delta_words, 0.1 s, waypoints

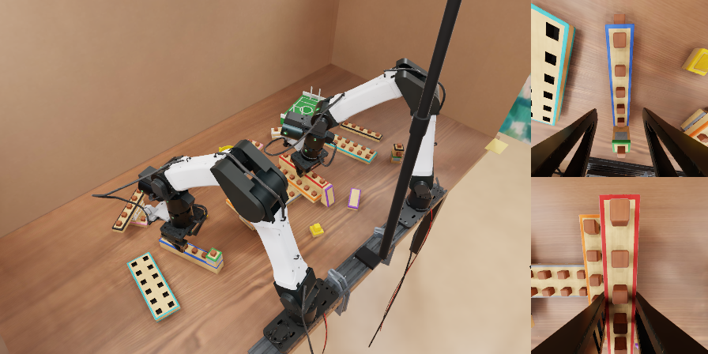R 121 845 879, -13 98 17, 75 -1 66, 31. L -208 839 609, 0 100 -1, 46 1 89, 58. Camera 912, 0 70 71, 100 0 0

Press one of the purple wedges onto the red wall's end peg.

R left 1 down 4 tipright 1 close 13 L right 1 down 1 tipaway 0 open 1
